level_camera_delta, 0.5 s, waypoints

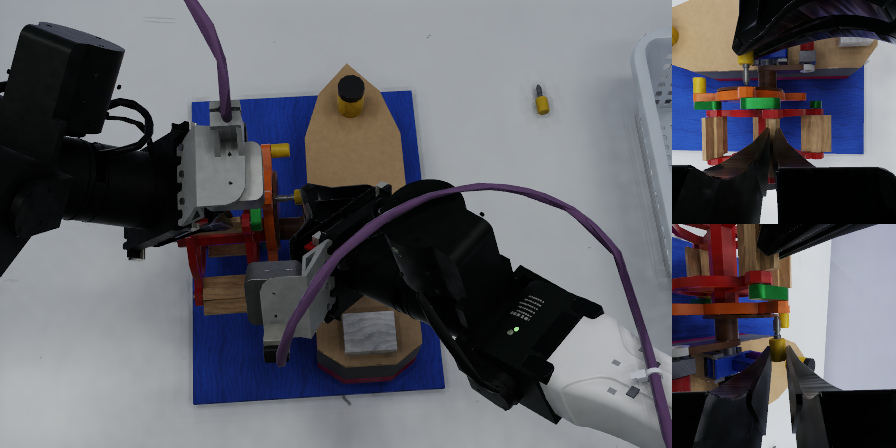R -17 693 295, -77 41 50, -5 -81 58, 12. L -89 672 272, 76 64 13, 7 12 -99, 4. Camera 860, 1 93 37, 100 -1 0

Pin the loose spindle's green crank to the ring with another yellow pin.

R501497497500501501488 L500500500500500500496
